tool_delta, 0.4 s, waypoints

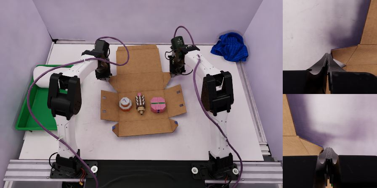R 165 889 664, -12 91 40, 99 10 7, 0. L -187 890 637, 3 91 41, 99 -7 10, 0. Camera 943, 0 85 52, 100 0 0

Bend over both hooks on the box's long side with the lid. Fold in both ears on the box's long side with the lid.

R501497499501500500500 L501504499497501500500
